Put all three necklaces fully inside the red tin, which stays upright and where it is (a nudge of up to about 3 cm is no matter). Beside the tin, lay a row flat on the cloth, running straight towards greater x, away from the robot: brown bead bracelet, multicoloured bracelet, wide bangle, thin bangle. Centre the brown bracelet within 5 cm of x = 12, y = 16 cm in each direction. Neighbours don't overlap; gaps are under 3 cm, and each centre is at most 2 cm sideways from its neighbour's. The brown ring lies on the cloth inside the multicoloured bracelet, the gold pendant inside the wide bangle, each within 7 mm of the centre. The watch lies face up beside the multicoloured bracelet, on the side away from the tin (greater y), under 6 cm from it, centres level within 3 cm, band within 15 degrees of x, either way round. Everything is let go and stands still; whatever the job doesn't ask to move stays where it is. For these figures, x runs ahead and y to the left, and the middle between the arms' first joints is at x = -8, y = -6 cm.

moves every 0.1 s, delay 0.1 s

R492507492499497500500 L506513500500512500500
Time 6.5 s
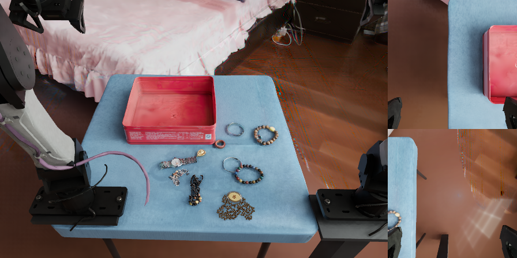C545 R604565394500586550600501498090 L425568398501590543600499498090

R483514485498494500500 L512526500499524500500
R472521475497490500493 L520543499499540500500
R466521470498487499493 L525548501500551499500
R464522468499486499492 L529550502503558498500
R465523468499486499495 L531550504504562498500
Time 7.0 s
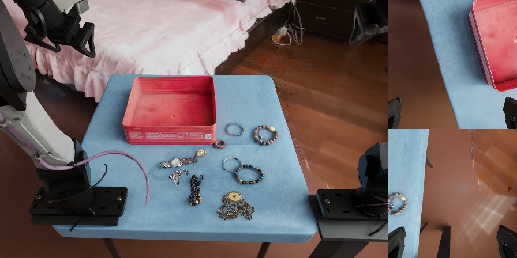C545 R594574384493589544599502511081 L431584396517593533591498458090

R465524470498486499493 L531553505504564497500
R466525471498487499495 L530554504504564497500
R466525471498489499493 L527555502505564497500
R467526470498490498495 L526555499505565496500
R468525471498491498493 L521556498505555496500
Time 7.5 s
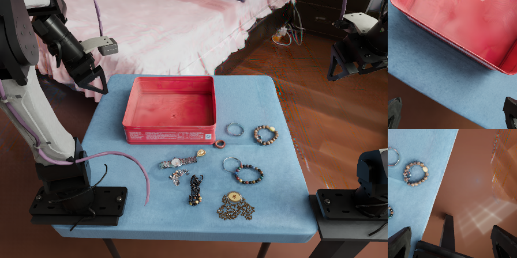C545 R578585370485592536594502535070 L439608397535593510537496407090

R469526472498492499495 L517558497504545495500
R470526473498493499493 L512552496503529495500
R469526473498494499500 L509545498503517496500
R468526473499494499500 L510533500503509496500
R468526474499495499500 L512526501502505496500
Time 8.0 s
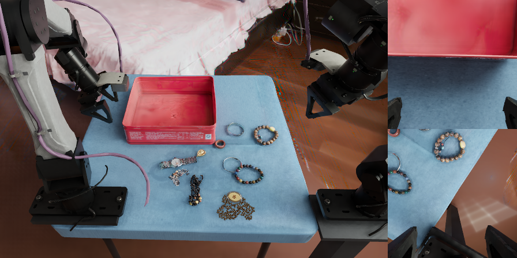C545 R564597355481595526583501555062 L441629397537593499501498400090

R468526475499495499500 L511515501501503496500
R466525476500496500500 L510508498499501496500
R464527475499495499500 L508503495498501496500
R463527474499494500500 L508502492496500495500
R462526475499494501500 L508502490495500495500
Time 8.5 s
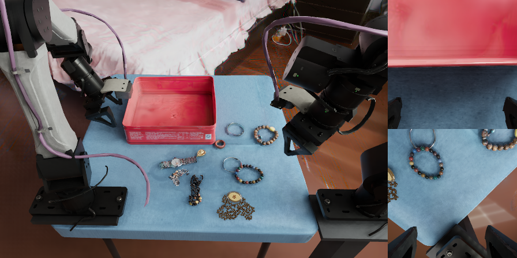C545 R550610341483597518571500570062 L442632400536593502499503400090

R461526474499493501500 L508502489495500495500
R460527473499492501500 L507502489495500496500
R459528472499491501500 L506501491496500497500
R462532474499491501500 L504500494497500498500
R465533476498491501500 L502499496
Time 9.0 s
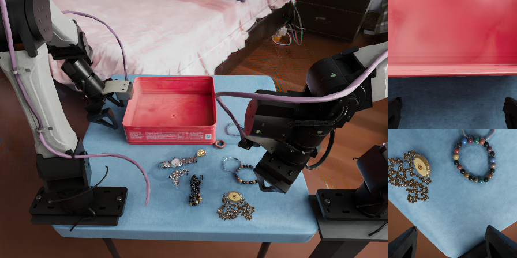C545 R537621330486598513561498579062 L444633398540592499499500400090

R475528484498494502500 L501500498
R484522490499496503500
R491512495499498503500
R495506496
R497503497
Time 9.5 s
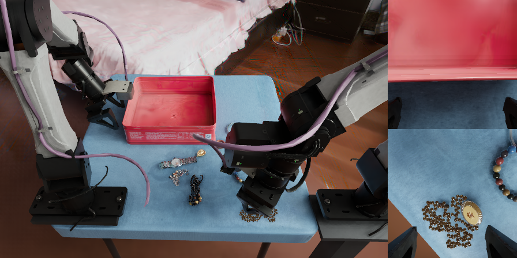C545 R531630327483598511557500582062 L444633397540591498499499400090

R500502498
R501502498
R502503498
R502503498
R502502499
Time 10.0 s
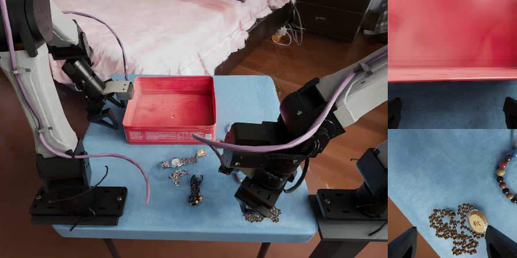C545 R531630326483598511556501583062 L444633397540591498499499400090

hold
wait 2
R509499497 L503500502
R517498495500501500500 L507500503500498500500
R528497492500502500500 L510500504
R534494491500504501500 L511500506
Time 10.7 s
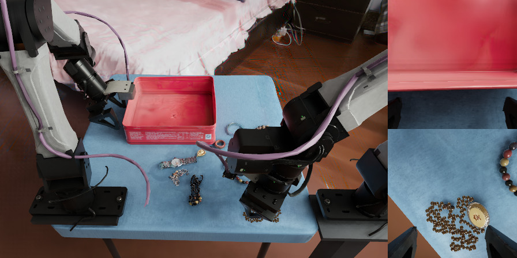C545 R536631325484598510555500584062 L446633397540591497499498400090

R531495493501505501500 L510499507
R526497496501506500500 L510499508
R515498501502506500500 L509499509
R508498504502505500500 L509499509
R503497505502504501500 L510499510
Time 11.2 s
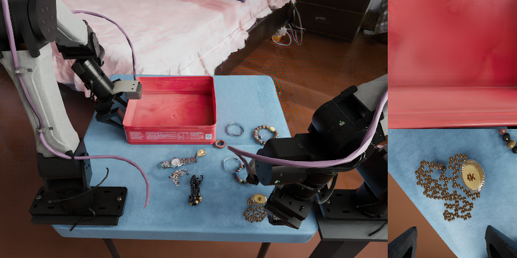C545 R544631321484598509557501582062 L451633397540592496499496400090

R501497505502503501500 L510498511
R501497504502502501500 L510497512503499500500
R501497504503502501500 L510497512503499500500
R501497504 L508496513503499500500
R501498503 L507496513504499500500
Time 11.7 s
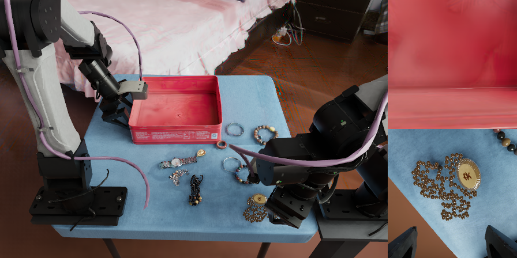C545 R545630322484598511558500581062 L454634398540592495500495400090

R500499502 L504496513504499500500
L502495513504499499500
L501495512504500499500
L501495512504500500500
L501495512504500499500
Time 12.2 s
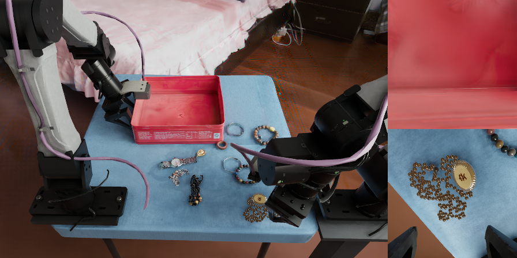C545 R545630323484598513559499581062 L455634398540592495500495400090

L501495512504500499500
L501496510504500500500
L500497506
L500499503
L500499502
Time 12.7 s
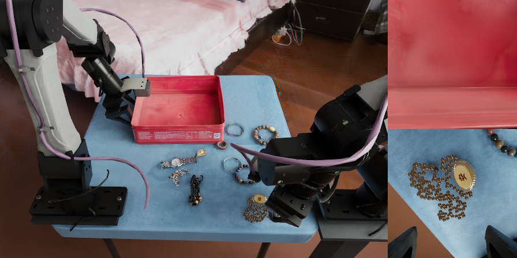C545 R545630323484598513559499581062 L455633401540592498500498400090

hold
hold
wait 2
R499510501499498500500 L502499500
R499520502499496500500 L504499500
R500524502499496500500 L504499500
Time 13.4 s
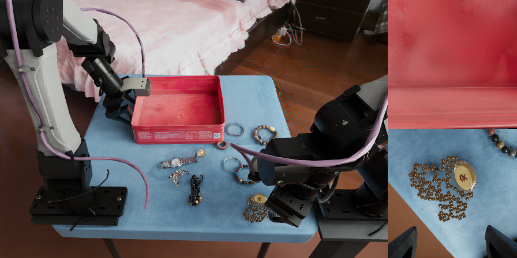C545 R545633323484598513557499582062 L456633401540592499500498400090

R499523501499497500500 L502499500
R495516499498498502500 L495497499
R494512499498499503500 L489495497
R496510499 L483490492
R497509499 L479485486
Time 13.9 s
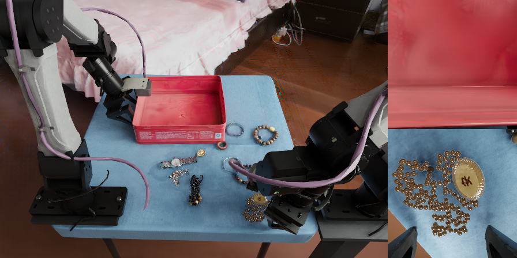C545 R545638323484598513556499583062 L455633401540592499501498400090

R498509500 L484472487
R499509500 L492462488
R500508500 L501457487498498500493
R502507500 L505454487498493500493
R503507500 L517466477496487501485
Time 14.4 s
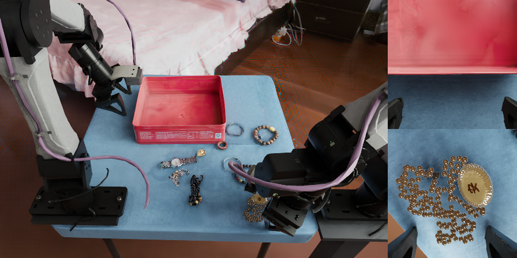C545 R544639323481598512556500583061 L451619400540592504503503400084

R504507501 L528478472495483501488
R505507501 L535492468494480502483
R505507501 L534502468494477502488
R505507501 L532505474495475503483
R505507501 L531505480497473504489
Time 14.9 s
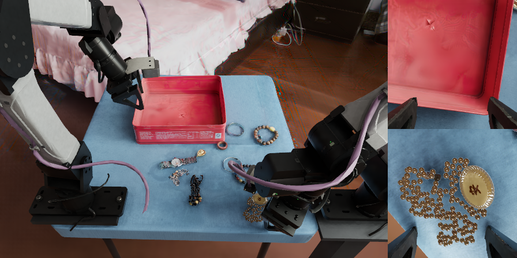C545 R543639323481597512556501583061 L467612388539592506519499402056

R505507501 L530504483498472504483
R505507501 L529504485499471504488
R505507501 L529504486500470504493
R505507501 L529504487501470504500
R505507501 L529504488501469504500
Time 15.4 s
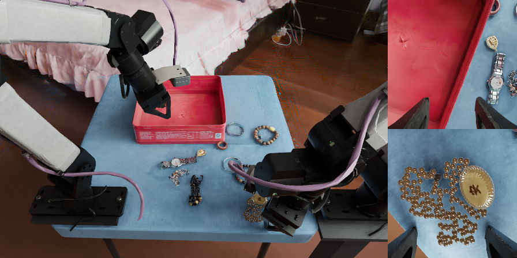C545 R543639323481597512556501583061 L486613376534594511542496410040

R505507501 L528504489502468503500
R505507501 L529503491502468503500
R505507501 L531502493503469503500
R505507501 L531507497504469502500
R505507501 L529513499505470501500
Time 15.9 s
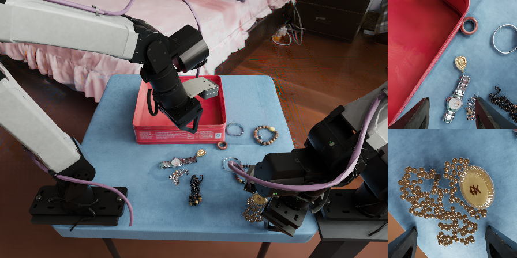C545 R543639323481597512556501583061 L499615366526595515562495422040

R505507501 L516527505505476500500
R505507501 L508536510505483499500
R505507501 L502533513506489498500
R505507501 L499530512506493499500
R505507501 L501516512506495499500
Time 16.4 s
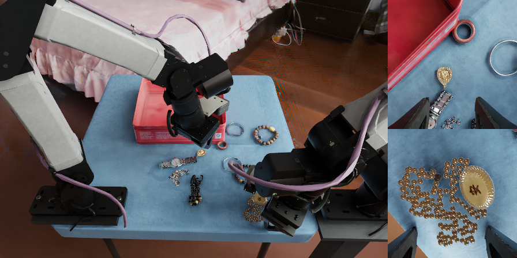C545 R543639323481597512556501583061 L503627364521596518575496434040

R505507501 L501507513506496499500
R505507501 L499503511506497499500
R505507501 L497503510506497501500
R505507501 L495504509505497501500
R505507501 L494504509505497502500
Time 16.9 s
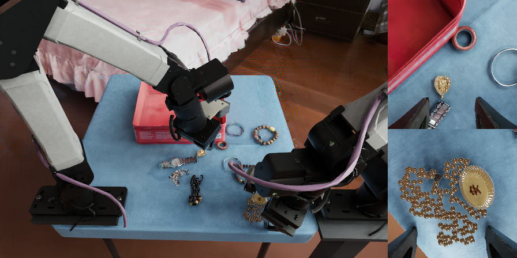C545 R543639323481597512556501583061 L505628365524595520576495435040

R505507501 L494504506504498502500
R505507501 L496502504503499502500
R505507501 L498502502
R505507501 L499501501
R505507501
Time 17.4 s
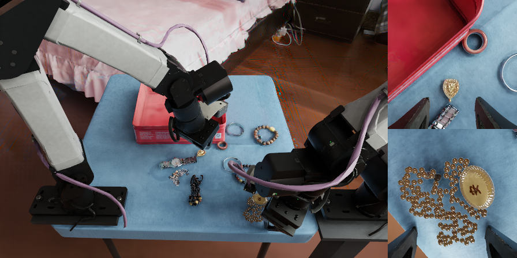C545 R543639323481597512556501583061 L504629367521595524577499436040

R505507501
R505507501
R505507501 L499503501499506500500
R505507501 L498506502499512500500
R505507501 L499511501499512500500
R505507501 L501513500499509499500
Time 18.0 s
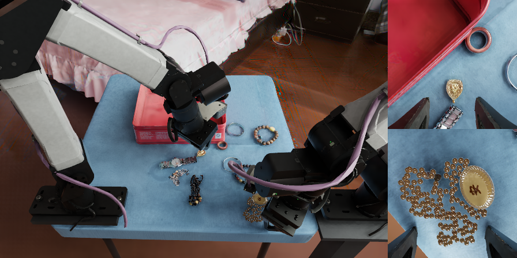C545 R543639323481597512556501583061 L502631368521595523573500432040

R505507501 L505514499499506498500
R505507501 L505514499499504498500
R505507501 L506512500499503497500
R505507501 L506509501500503497500
R505507501 L506506501500502497500
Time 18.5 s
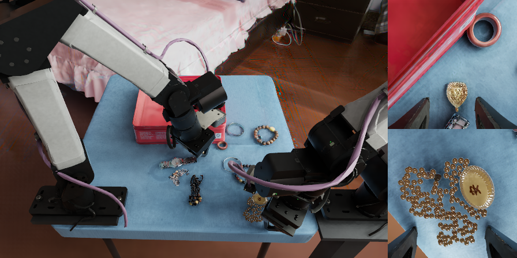C545 R543639323481597512556501583061 L502637367522595522571500430040

R505507501 L505505501500502498500
R505507501 L505505501
R505507501 L503505500
R505507501 L503503500
R505507501 L502502499
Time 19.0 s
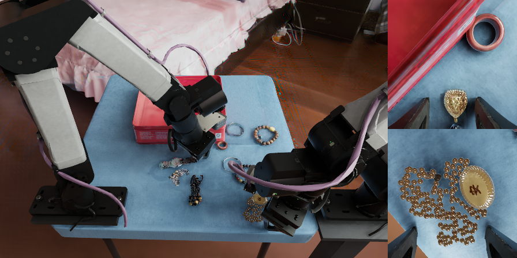C545 R543639323481597512556501583061 L503639368523595523571499430040

R505507501 L501502499
R505507501 L500502498
R505507501 L500502498
R505507501 L500502498
R505507501 L500502498
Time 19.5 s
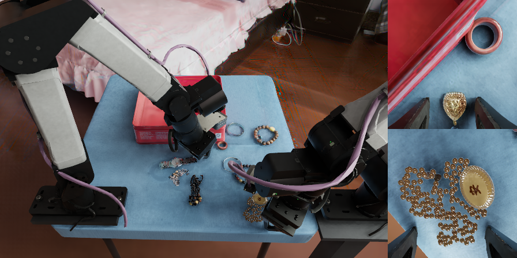C545 R543639323481597512556501583061 L504639368524594523571499429040

R505507501 L499502498
R505507501 L499502499
R505507501 L499502499
R505507501 L499502499
R505507501 L499501499
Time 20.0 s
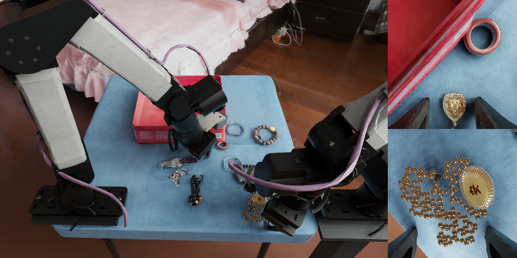C545 R543639323481597512556501583061 L504639368524594523570499429040

R505507501 L499502499
R505507501 L500503500
R505503501499502498500 L500503500499500500470
R506499501499504498500 L499503500499500501470
R506501501499504498500 L497503499499500501485
R506503502499504498500 L497503499499500502491
R505503501499503498500 L497503499499500502491
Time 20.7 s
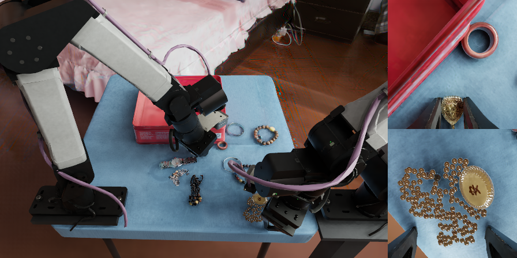C545 R543639323481597512557501583061 L505639368525594522570498429019

R505503501499503498500 L497503499499500502491
R506503501499502497500 L497496499
R506503501499502497500 L497490499
R506503501499502497460 L497483499
R506503501499502497460 L498476499
R506503501499502498466 L500462501
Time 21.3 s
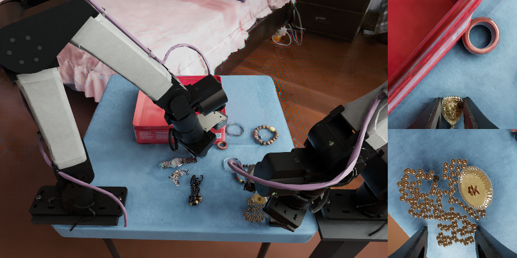C545 R543639323481597512557501582029 L502638367522596520570499428019

R505503501500501498480 L505448504502499497490
R505503501500501498480 L507439505502499496490
R505503501500501498480 L504438504502499497490
R505496501 L490447509
R505490501 L478455514
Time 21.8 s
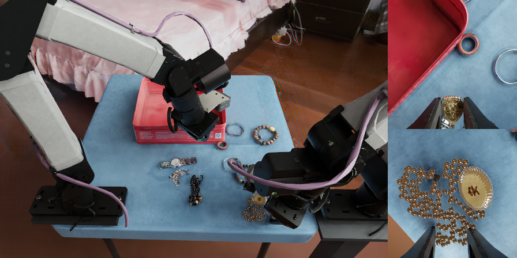C545 R543639323482598512558501582028 L503620369524595521570498429019

R505483500 L466469521500498501490
R503477500 L464478524
R497460500 L465484526
R494447501 L466487526502502498490
R486437517499497502490 L466489525502503498490
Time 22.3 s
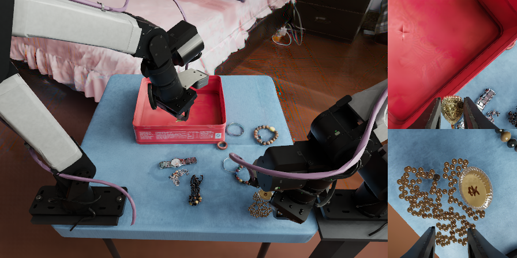C545 R544628324483598512559500581028 L487615381521596521575499434019

R482435533499494500490 L466490524502504498490
R475453554500490498490 L467490525502505498490
R470472562500484497490 L468490525503505498490
R465490566500479497490 L469490525503505498490
R459494566500477500490 L470490526503505498490
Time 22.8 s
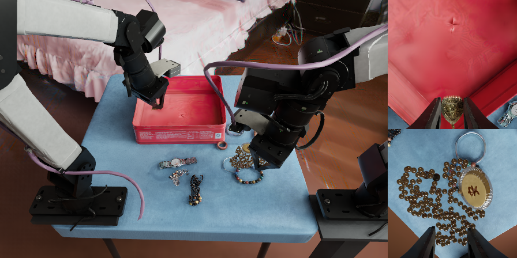C545 R534615345487599510560499580028 L472615391520596521576498435019

R450491568501476504490 L470490528503505498490
R445488571502476507490 L471487532503505498490
R444488573502477507490 L472485534504505497490
R446489573502478506490 L472485534505504497490
R448494571502480505490 L472488532505504497490
